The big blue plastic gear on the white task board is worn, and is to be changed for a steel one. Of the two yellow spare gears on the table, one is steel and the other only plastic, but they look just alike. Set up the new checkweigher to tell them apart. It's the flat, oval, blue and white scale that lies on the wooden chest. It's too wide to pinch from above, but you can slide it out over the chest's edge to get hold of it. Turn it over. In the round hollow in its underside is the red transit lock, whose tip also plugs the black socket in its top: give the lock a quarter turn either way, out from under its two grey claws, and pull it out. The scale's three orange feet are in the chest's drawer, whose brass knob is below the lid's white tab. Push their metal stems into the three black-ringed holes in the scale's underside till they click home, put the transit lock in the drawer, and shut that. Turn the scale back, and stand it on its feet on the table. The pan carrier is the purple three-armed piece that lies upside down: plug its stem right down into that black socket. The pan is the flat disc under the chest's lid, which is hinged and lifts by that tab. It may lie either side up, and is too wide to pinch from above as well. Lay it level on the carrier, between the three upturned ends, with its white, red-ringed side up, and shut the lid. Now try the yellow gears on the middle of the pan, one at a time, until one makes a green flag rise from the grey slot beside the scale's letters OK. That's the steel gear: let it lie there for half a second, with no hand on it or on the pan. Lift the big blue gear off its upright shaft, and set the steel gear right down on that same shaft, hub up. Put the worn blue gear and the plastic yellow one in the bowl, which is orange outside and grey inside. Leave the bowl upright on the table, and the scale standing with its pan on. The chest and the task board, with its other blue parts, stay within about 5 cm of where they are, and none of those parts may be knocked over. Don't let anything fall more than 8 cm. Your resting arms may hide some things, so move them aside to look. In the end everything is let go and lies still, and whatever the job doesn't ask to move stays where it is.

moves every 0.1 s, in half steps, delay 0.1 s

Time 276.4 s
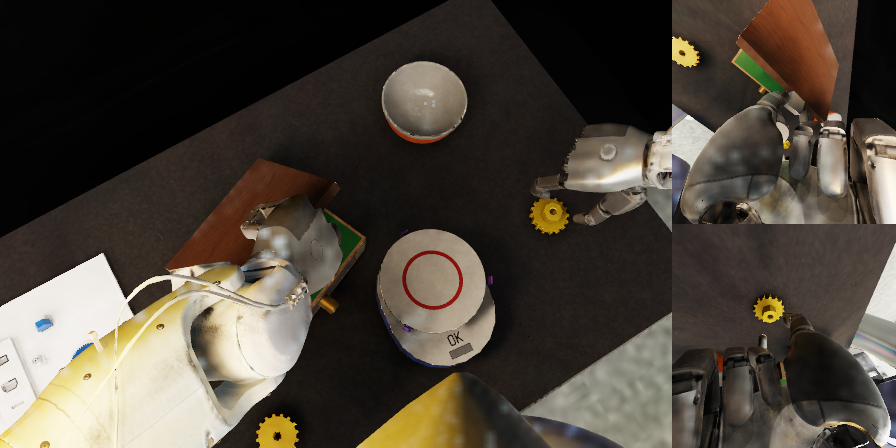C573 R579726324493599493576501436043e640630268 L486689297469590530557492582028e431607216

L508514493
L506516492497498498500
L510522490495498496500
L511524488
L506516492
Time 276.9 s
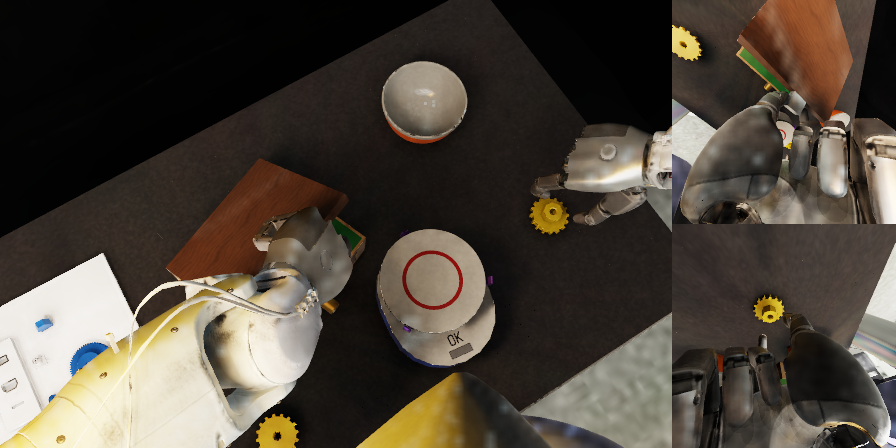C573 R579726324493599493576501436043e640630268 L490694294471592528556493582028e432610217

L505516494497500498500
L509522492
L510526490497500498500
L505518494
L505516494497500498500
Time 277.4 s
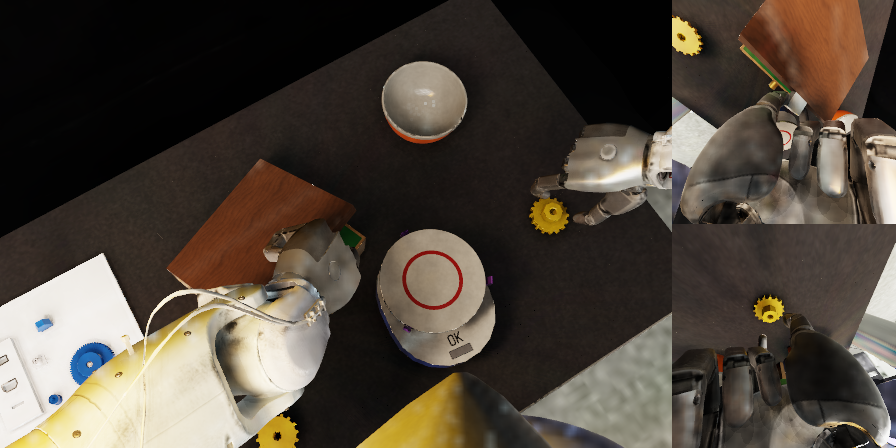C573 R579726324493599493576501436043e640630268 L492699292473593526557493582028e432613219

L508522493
L509526492496500499500
L505518494
L504518495497500498500
L505524494
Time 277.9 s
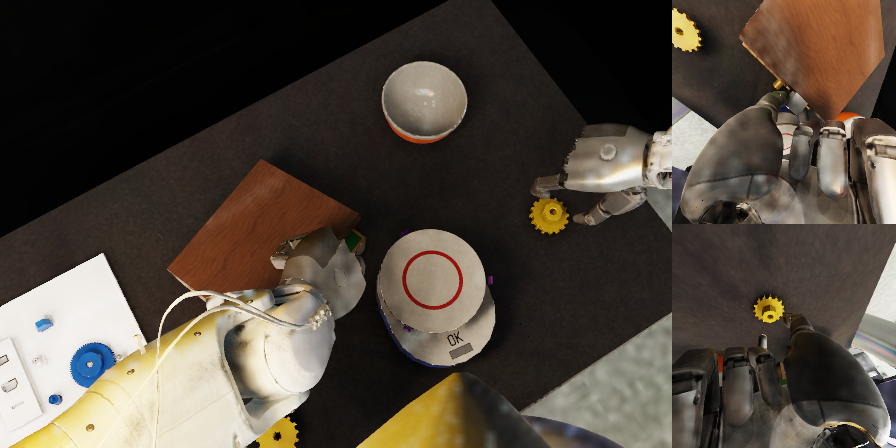C573 R579726324493599493576501436043e640630268 L494704291475594524557494582028e433616220

L506528492497500498500
L504518495
L504518495497500498500
L504526495
L505528494497500498500
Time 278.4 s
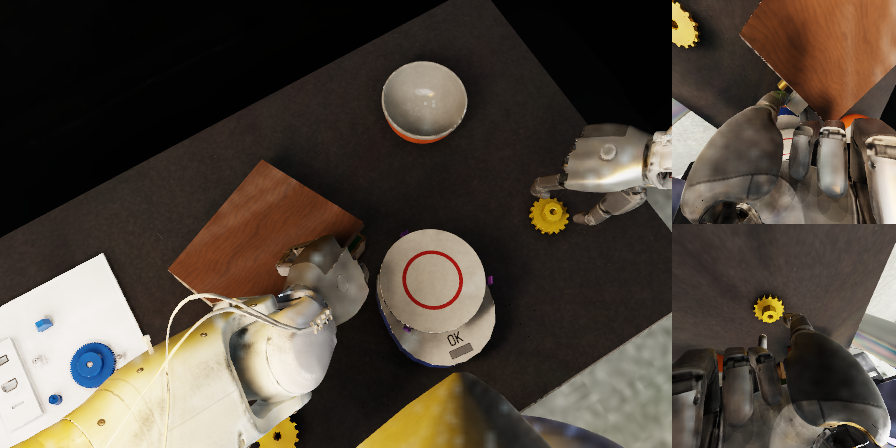C573 R579726324493599493576501436043e640630268 L495710290477595522557494582028e433619222

L502518497
L502518497496500499500
L504526495494500498500
L501518496
L500514497
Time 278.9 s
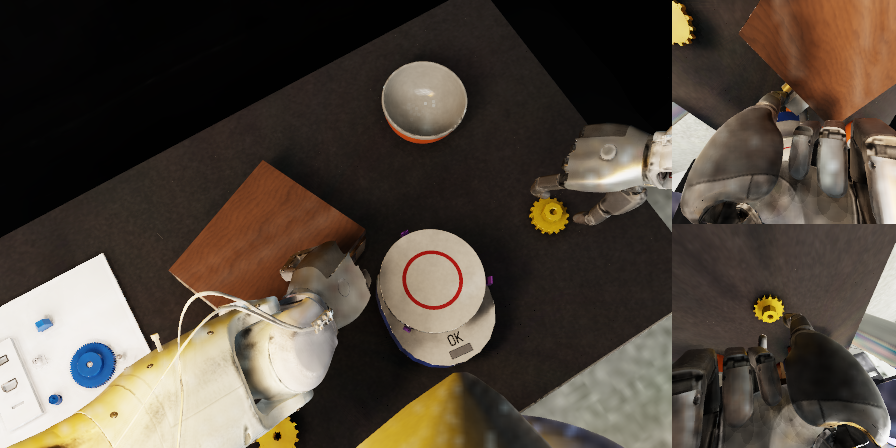C573 R579726324493599493576501436043e640630268 L496715289479596519557496582028e434623223

L501520498498500499500
L502524497497500498500
L501522496
L500512497498500499526
L500504497498500499526
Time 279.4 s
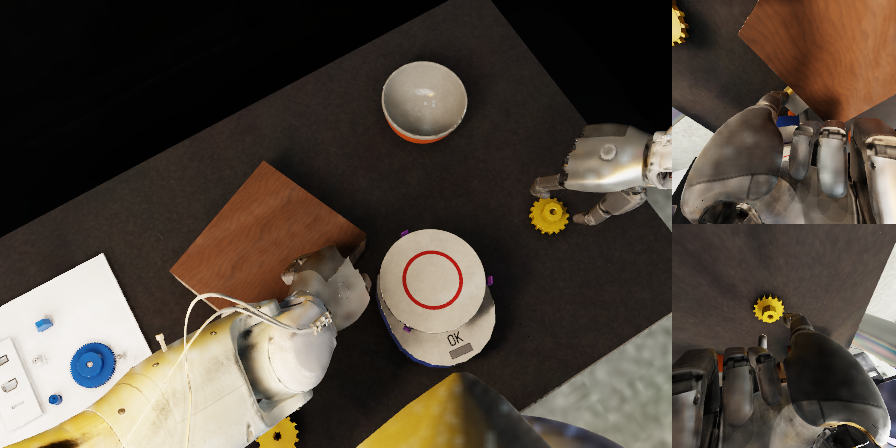C573 R579726324493599493576501436043e640630268 L497720289480596518557496582032e435626224

L500502500498500499513
hold
hold
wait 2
L504478495
L509456492
